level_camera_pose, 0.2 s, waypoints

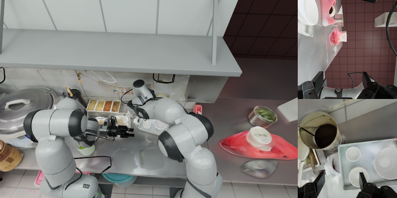R -23 949 714, 8 98 20, 91 1 -41, 67. L -91 945 498, 100 1 -7, 1 -100 -3, 76. Camera 1144, 1 76 65, 100 -2 0
R494737428508598520591501459067 L477736375600501493501400497076

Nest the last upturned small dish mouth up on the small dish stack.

R494738429509598520591500459066
